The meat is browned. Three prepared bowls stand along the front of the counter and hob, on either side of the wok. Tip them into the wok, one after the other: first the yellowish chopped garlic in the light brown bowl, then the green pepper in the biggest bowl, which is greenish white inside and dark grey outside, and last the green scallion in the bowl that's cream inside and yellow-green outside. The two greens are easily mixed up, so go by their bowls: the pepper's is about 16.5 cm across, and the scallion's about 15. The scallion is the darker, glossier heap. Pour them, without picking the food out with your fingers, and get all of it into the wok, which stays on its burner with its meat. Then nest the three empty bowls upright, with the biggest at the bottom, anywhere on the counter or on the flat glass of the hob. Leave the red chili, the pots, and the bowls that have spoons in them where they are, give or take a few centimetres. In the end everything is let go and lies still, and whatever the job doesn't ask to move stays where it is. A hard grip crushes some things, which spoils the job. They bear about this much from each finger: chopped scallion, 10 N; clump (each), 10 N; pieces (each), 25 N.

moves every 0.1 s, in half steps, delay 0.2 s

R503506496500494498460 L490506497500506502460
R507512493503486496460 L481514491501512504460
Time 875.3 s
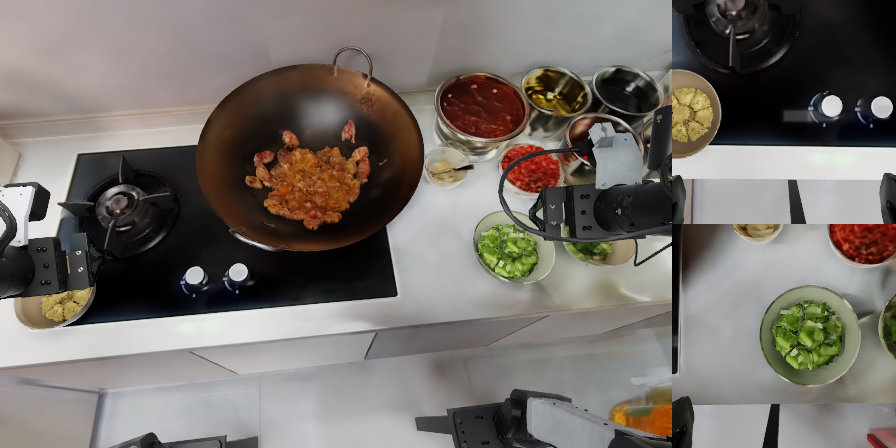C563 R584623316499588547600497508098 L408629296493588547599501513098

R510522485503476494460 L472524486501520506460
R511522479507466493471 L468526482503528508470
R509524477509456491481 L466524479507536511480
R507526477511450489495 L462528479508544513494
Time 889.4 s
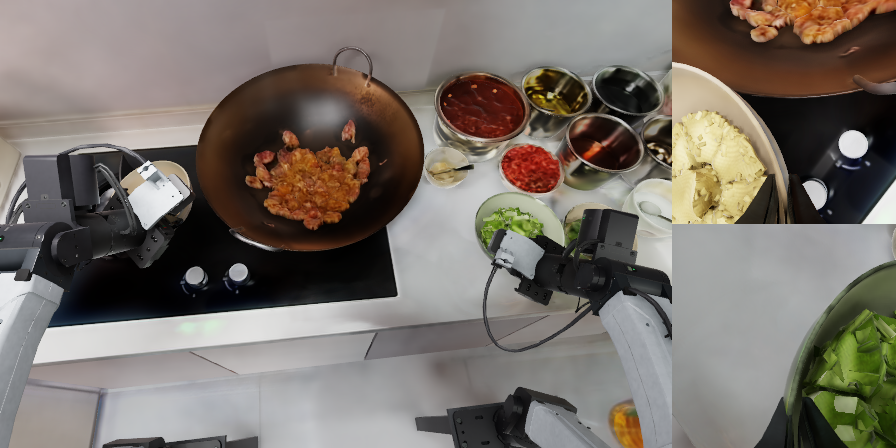C563 R578669313471582549543465584006 L439644321530577556570522432007

L551458545506484501494
L539462539508488501494
L537466537508486499494
L541466544508484499494
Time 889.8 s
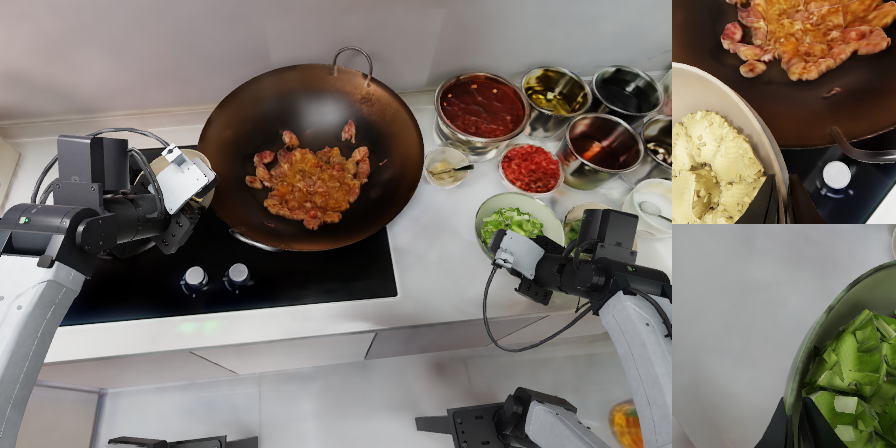C563 R578669313471582549543465584006 L449641324532577555571519432007

L554462551508484497494
L543466544508486499494
L543468544508484497494
L544468548507482495494
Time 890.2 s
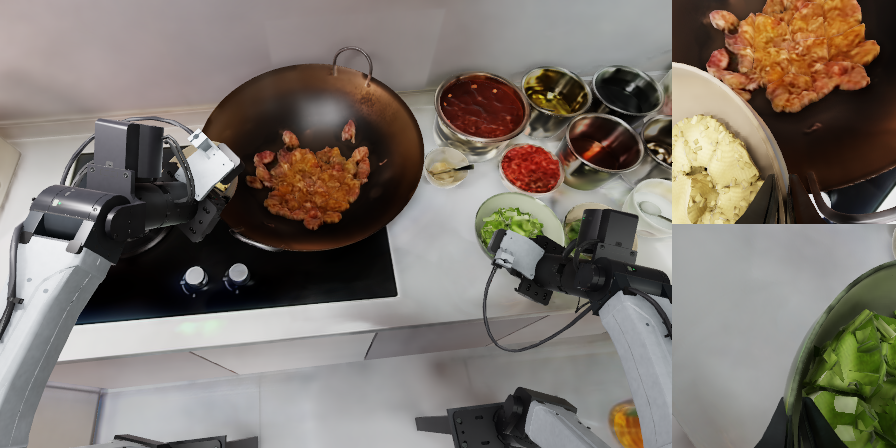C563 R578669313471582549543465584006 L460639328535576554573514433007

L559468554507482491494
L547472544509486493494
L547476544508482489494
L549472553506480483494
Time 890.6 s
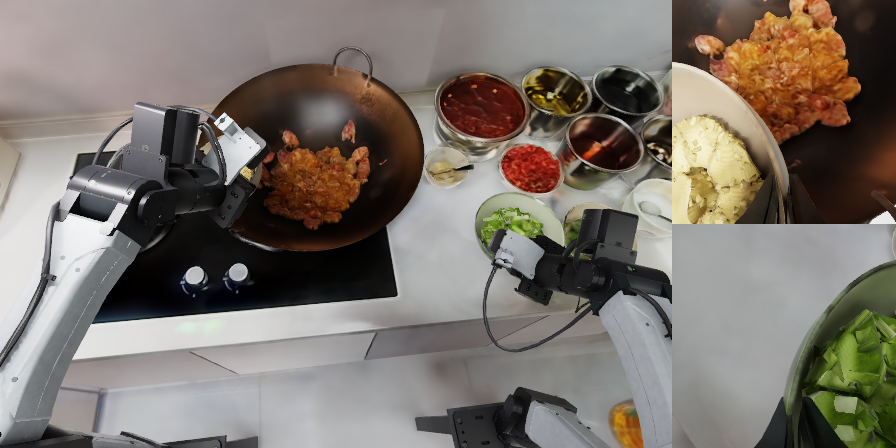C563 R578669313471582549543465584006 L469638332538576553575508435007

L562466563509480479494
L574464566508480471494
L576462567505478462494
L568458567502476454494
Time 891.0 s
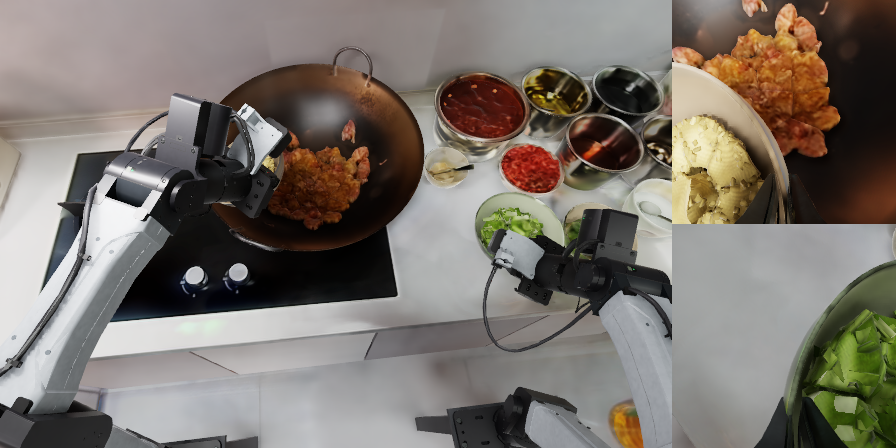C563 R578669313471582549543465584006 L479639336542574552579497439007

L562456569503476450494
L552452567503478450494
L548448565505480448494
L542444564505480448494
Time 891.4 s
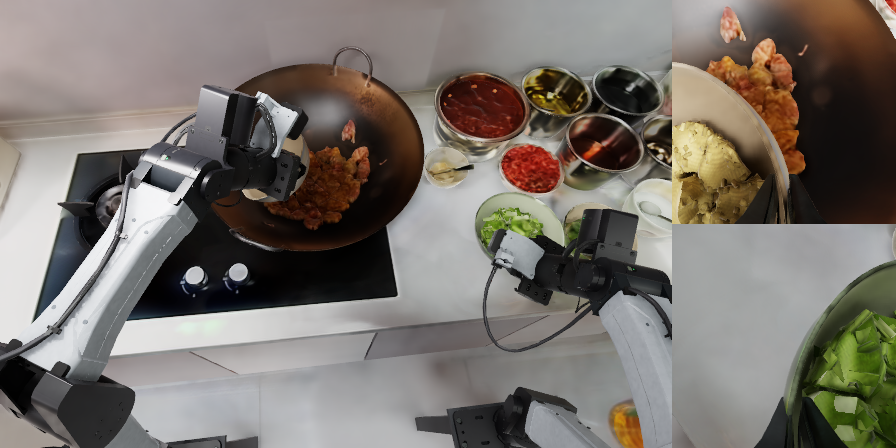C563 R578669313471582549543465584006 L490639342553568551582475448007

L534442561507482450494
L527446558504482452494
L523452557504484454494
L512460558502484454494
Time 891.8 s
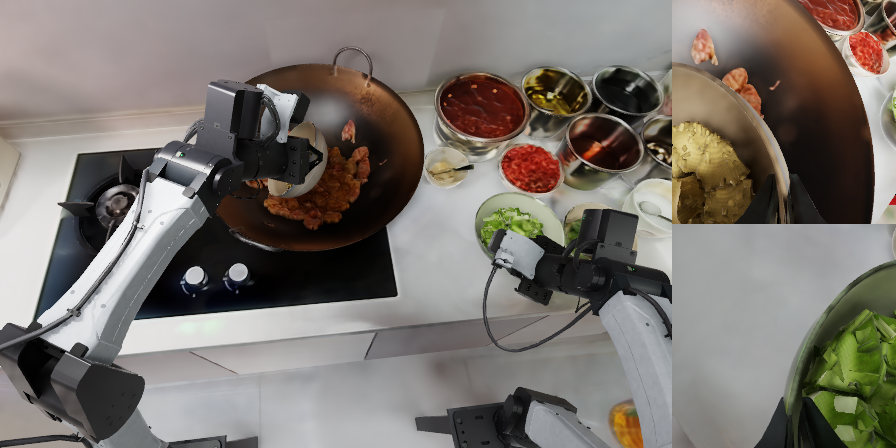C563 R578669313471582549543465584006 L498634347565556551576452456007

L509466558502484456494
L505470555500486456494
L505466553502486456494
L503462551502486454494
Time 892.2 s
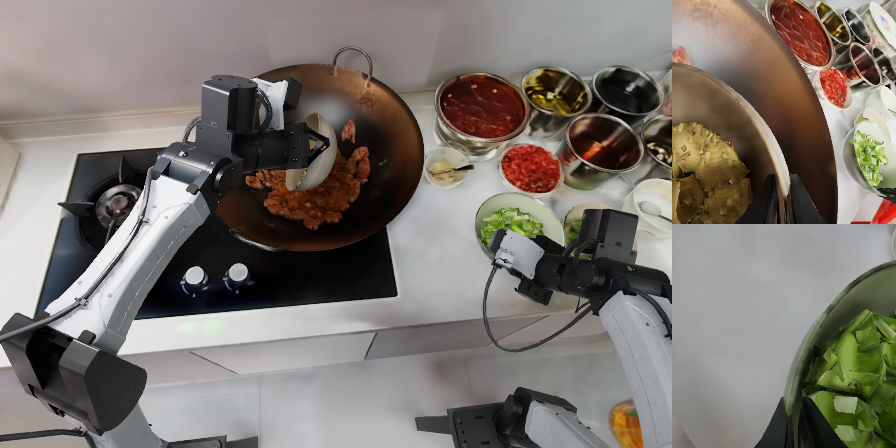C563 R578669313471582549543465584006 L500632351572547552568436463007

L501458551504486454494
L499456550504488454494
L497454550504488454494
L493454550504488454494
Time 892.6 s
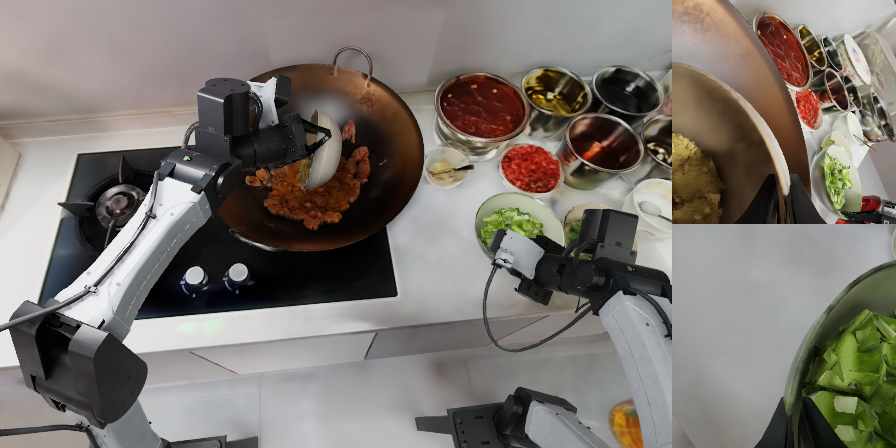C563 R578669313471582549543465584006 L501630356577535553555422471007

L492454547504488452494
L488454547503488450494
L486454545503488450494
L485456538505490460494
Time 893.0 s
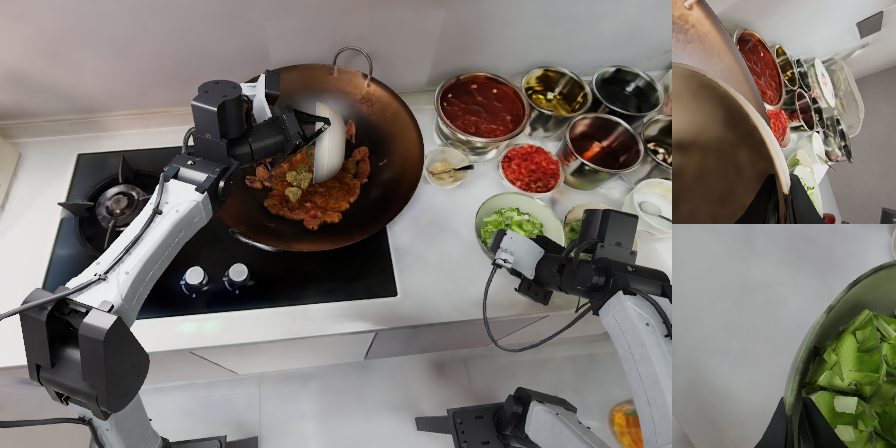C563 R578669313471582549543465584006 L501627361582520554536409479007

L486456532507490465494
L486458530506490467494
L484462530506488467494
L484470528507488475494
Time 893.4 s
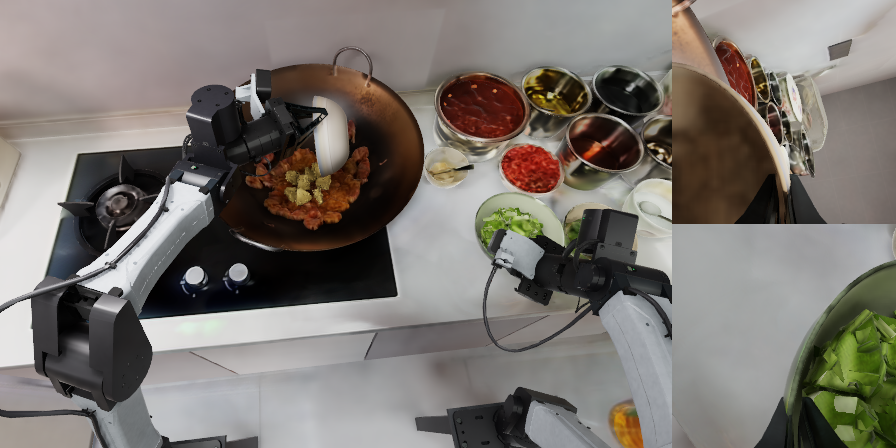C563 R578669313471582549543465584006 L500623364583509555521404483007

L482472530506488473494
L480470532504488470494
L480470528507488475494
L483474524508488483494
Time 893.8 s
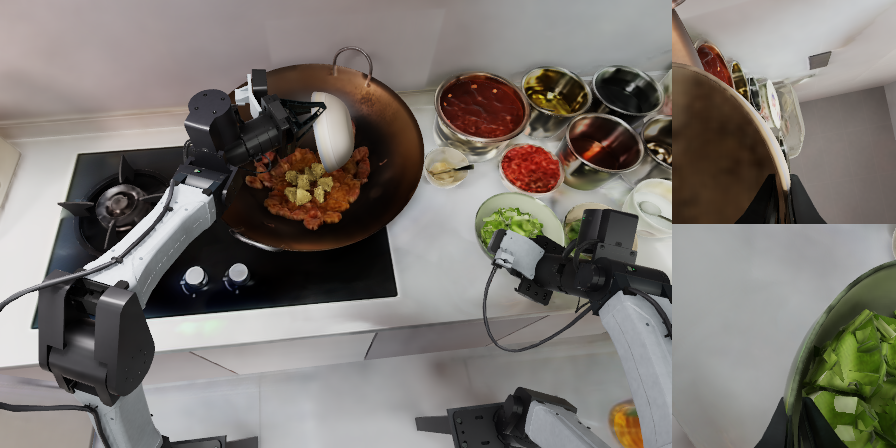C563 R578669313471582549543465584006 L499622366583502555511402486007

L483476520510488489494
L485476518511488491494
L485478518511488493494
L485480518511488493494
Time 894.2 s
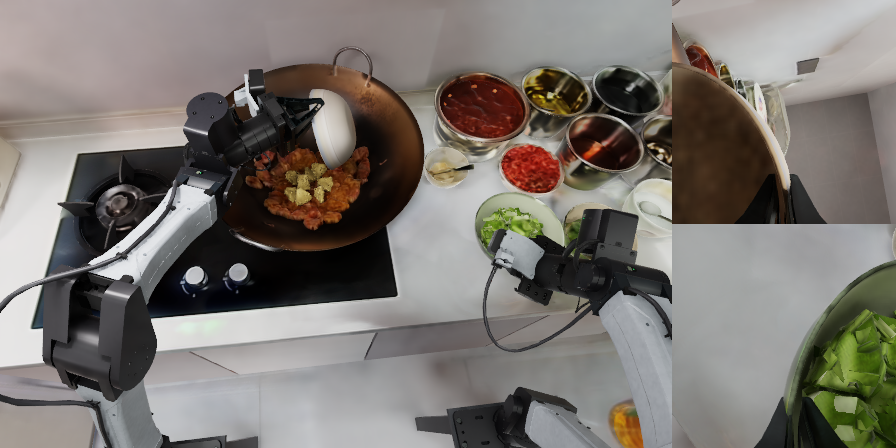C563 R578669313471582549543465584006 L499621366583499555507401487007

L488484517509490495494
L490490515506490497494
L492494511504492499494
L495494505
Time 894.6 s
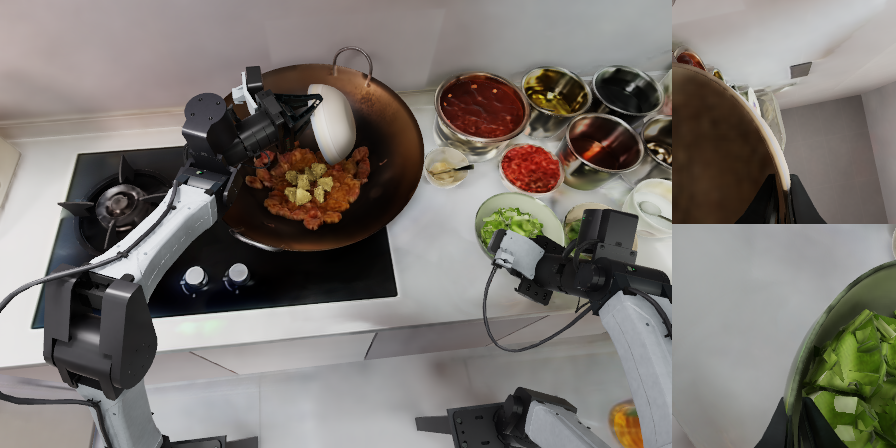C563 R578669313471582549543465584006 L498619368582495557506401484007

L498496502
hold
hold
hold
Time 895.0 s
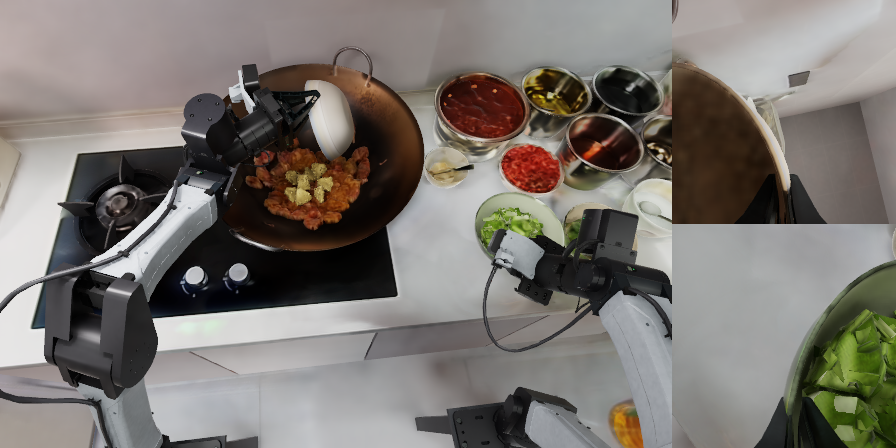C563 R578669313471582549543465584006 L497619369580494559506402483007

R487482506502502502495 L497498492503502508494
R472462512 L492498483506504515494
R457440521506504503495 L485498474509504523494
R450420528510506503495 L480496467510506528494
R462420527510510501495 L481484459512508528494
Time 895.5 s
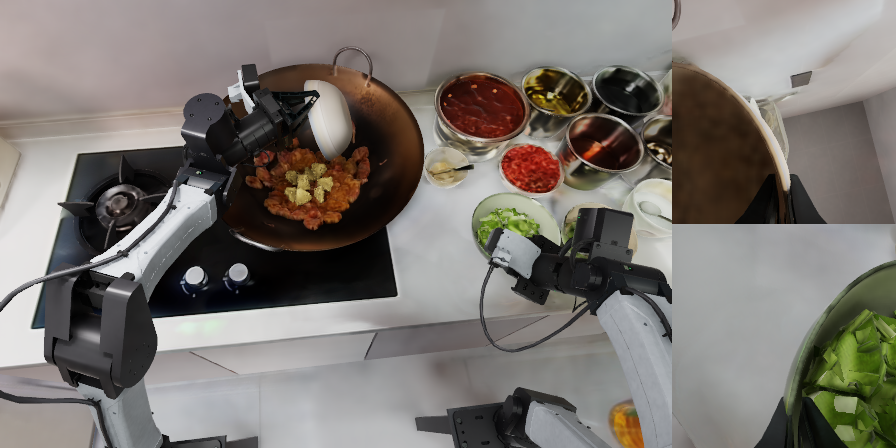C563 R573665315468582548542467584006 L495622369580498560512402482007

R462420525510514503495 L482466451516510528494
R463420521508516501495 L483456443520510529494
R457416523508516503495 L482458439520512531494
R471430520508514501495 L487466446517510526494
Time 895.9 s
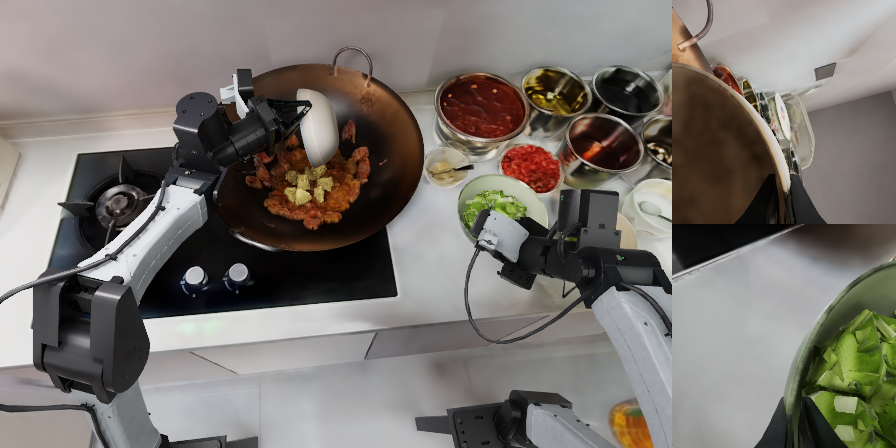C563 R564656319466579551544465583006 L492623366581506559524406477007

R471434522508516501495 L487476448515512526494
R467438524506518501495 L485484448514512528494
R454432528506516501495 L481488443514512532494
R466438526508516501495 L485484448513512526494
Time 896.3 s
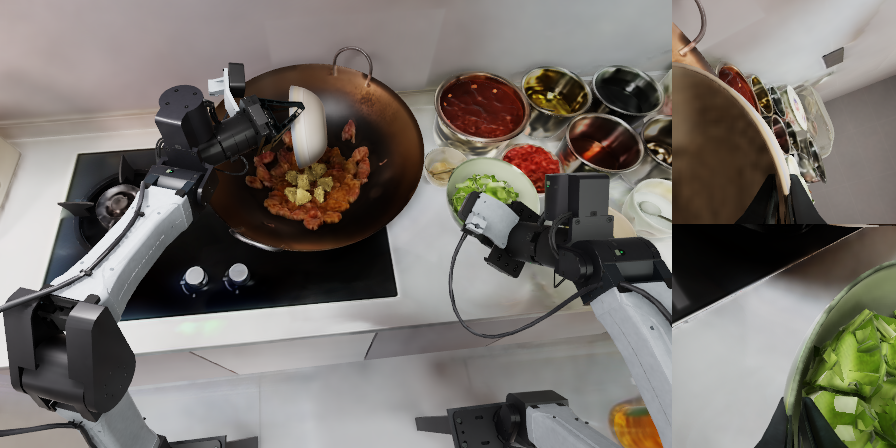C563 R557648320466577554547465581006 L490622362581511558533410470007

R468438530510518501495 L483478445515512526494
R464440531510520501495 L484478441515514526494
R449436538510518503495 L480482437516514530494
R461442535510516503495 L484482441513514524494
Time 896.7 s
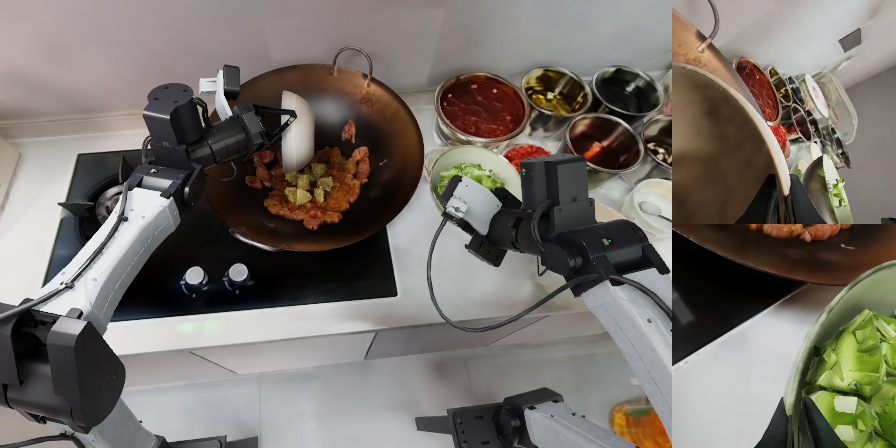C563 R546641323464576554550466580006 L486624358580519557545418464007

R461444535510518503495 L484484441513514526494
R457446537510520503495 L482486439515516526494
R442444541509520505495 L478490435514516530494
R455450536511518506495 L484486439513516524494
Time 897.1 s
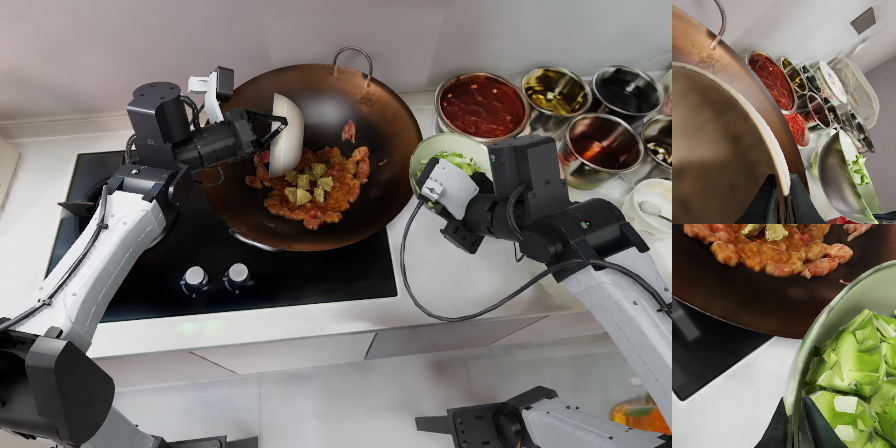C563 R536636327463575555553469579006 L482624354578526556554427459007

R457454537511520506495 L482484437513516524494
R454454540511522508495 L482486435515518526494
R437448548511522510495 L479490433514518528494
R450452542513520508495 L484488439511516522494
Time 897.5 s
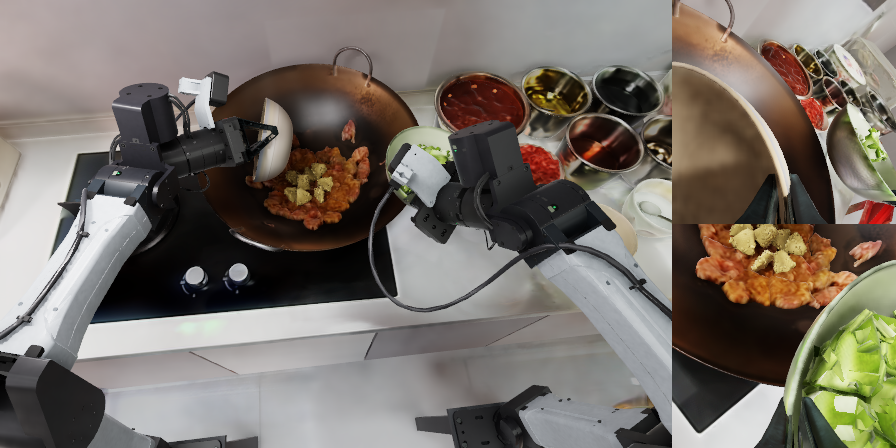C563 R527634329462575554557472578006 L478625350577531556560435453007

R450454542513520510495 L482488437513518524494
R448454544513524512495 L480490435513518524494
R435450552512524516495 L475492432514518528494
R448452546512520514495 L482488439511516522494
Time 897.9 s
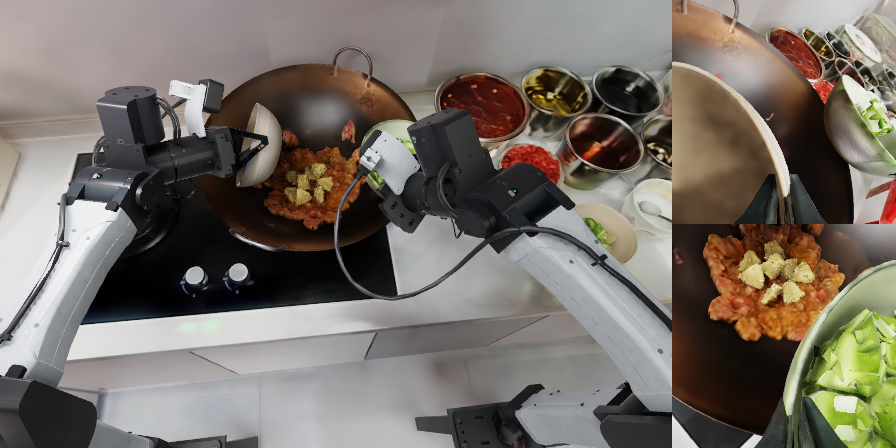C563 R515632333460574554561478576006 L473626345575538554566447447007

R447456548512522518495 L480488437511518524494
R445452549511524522495 L478492435513518526494
R430448555513526526495 L473494432512518528494
R443450549513522522495 L480486441511516522494
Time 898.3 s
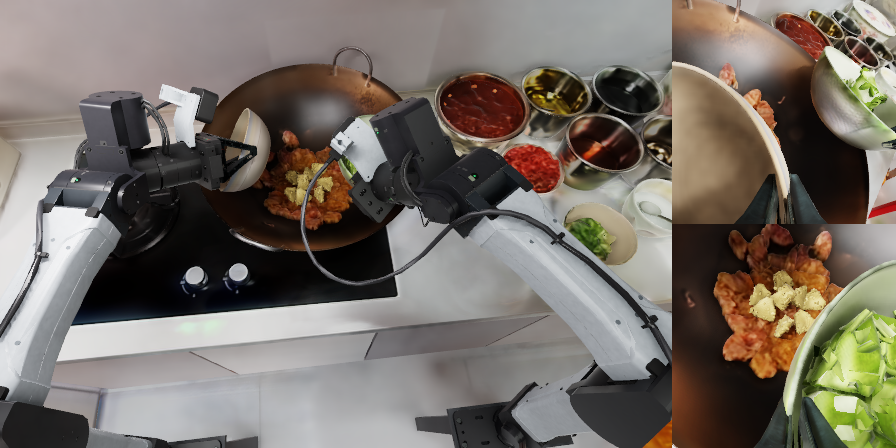C563 R506631336458573554566484573006 L469627341573543553568456442007

R443448551512524528495 L475486432515520526494
R442444555510528534495 L470492425516522532494
R451442552512528534495 L473492430514522528494
R445438553511528540495 L466492421516524532494
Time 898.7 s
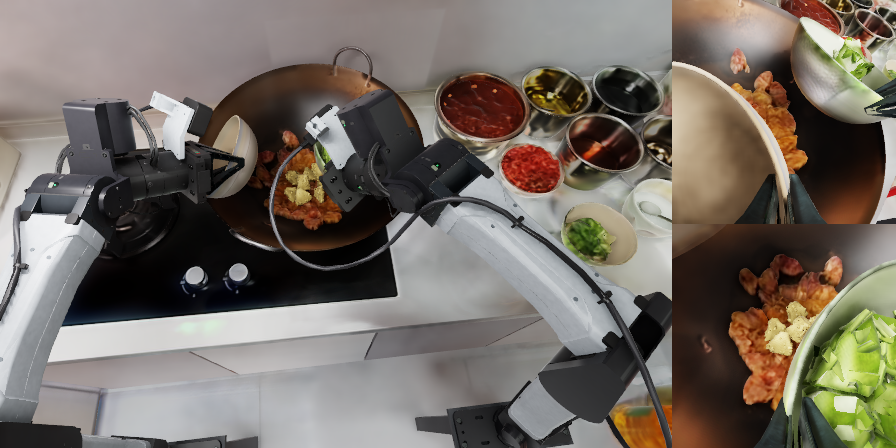C563 R495631340455571554572493569006 L464629336569549553570469436007

R447436553510528546495 L463496412515528536494
R448428558509528554495 L456502403515530542494
R448424560508528560495 L453506397514532544494
R454422556508526560495 L457508396515534542494
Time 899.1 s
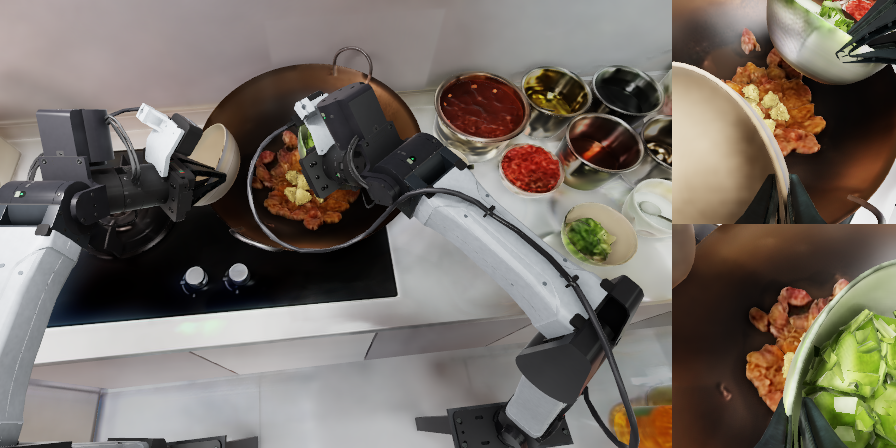C563 R486630346448564557579511560006 L454630328563558552569490428007

R460420555510526562495 L463510396511534540494
R469418554510524560495 L469514401507532537494
R475424551510524560495 L474520408504532533494
R482434548511522558495 L479522415500528528494
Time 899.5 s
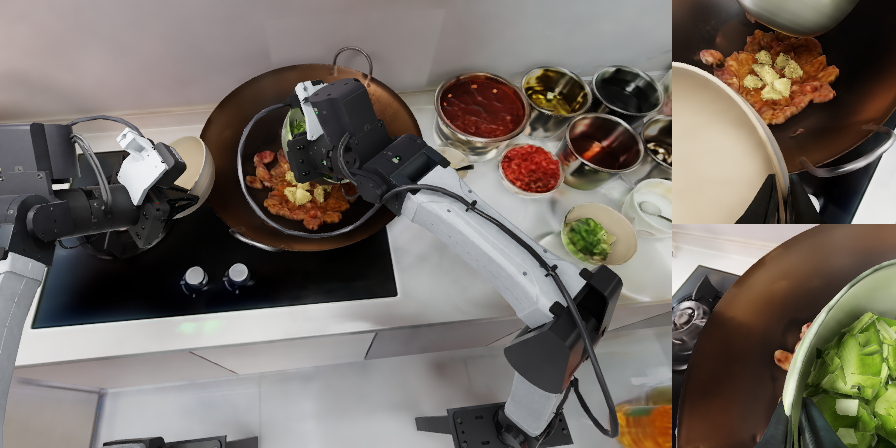C563 R480625351439552560579532552006 L445631319555566552561511421007

R487444549509522556495 L482522421499526524494
R494442546509522556495 L491516428496522518494
R496428546513520556495 L498512437496520512494
R498422544514520558495 L505508446493516505494
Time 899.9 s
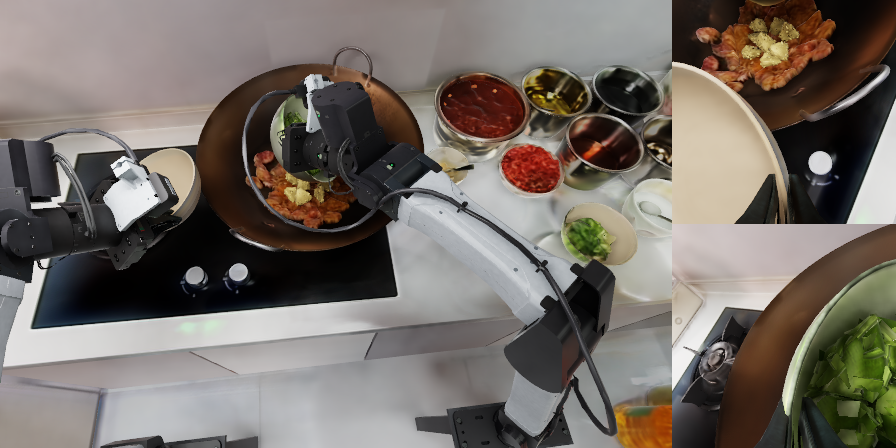C563 R478626354436544563576548545006 L439633313549571550553521418007

R501420540514518560495 L510506453492514501494
R505420539516518561495 L514502457492510497494
R507418537516518561495 L515500460493510495494
R512414534516518563495 L515500462491508495494
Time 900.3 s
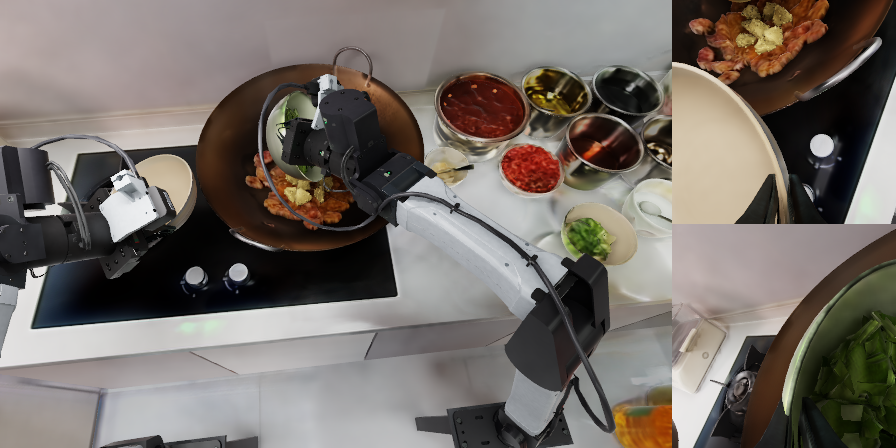C563 R477626358432531567566565537006 L438634312548573549549524416007

R514410532518518563495 L515500462491508495494
R518412533517518567495 L515500466491506493494
R522414531517518567495 L514500474493506493494
R521418527519516555495 L513500481495504493494
